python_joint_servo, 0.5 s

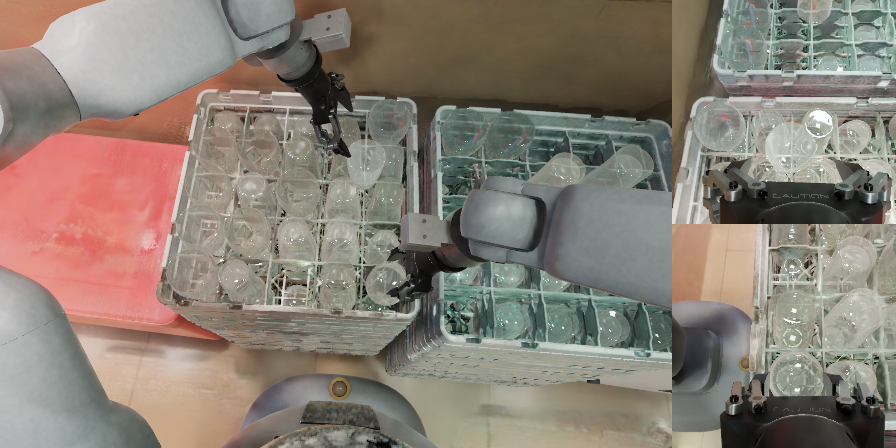R joints -98 -56 58 125 81 -21 -27, 323 -73 848, 0 34 -94, 100 2 0, 58. L joints 115 68 -77 -77 -77 24 54, 554 16 934, 1 -42 -91, -100 -2 0, 94. Camera 124 6 1590, 36 3 -93, 8 -100 0
right.servo_j([-1.705, -0.971, 1.013, 2.177, 1.415, -0.371, -0.469])
right.gripper.move(0.058)
left.servo_j([2.008, 1.184, -1.336, -1.335, -1.342, 0.414, 0.948])
left.gripper.move(0.094)

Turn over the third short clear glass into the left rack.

right.servo_j([-1.870, -1.022, 0.980, 2.152, 1.374, -0.304, -0.332])
right.gripper.move(0.017)
left.gripper.move(0.095)
